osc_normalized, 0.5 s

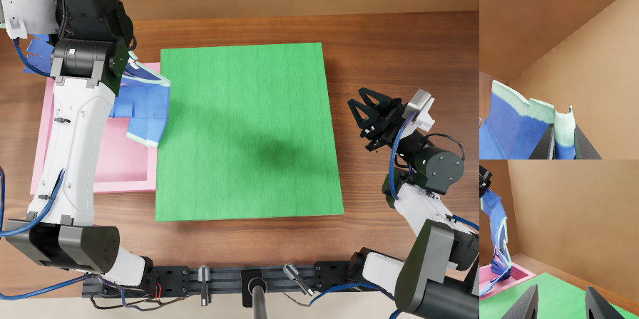R 322 -206 298, 65 73 21, 75 -65 -7, 33. L 450 349 444, 52 84 -12, 57 -24 79, 11. Camera 18 18 885, 31 0 -95, -3 -100 -1

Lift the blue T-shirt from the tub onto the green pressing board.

[0.002, -0.002, 0.004, 0.000, 0.000, 0.000, 0.30, -0.047, -0.025, 0.371, 0.221, -0.274, 0.168, 1.00]
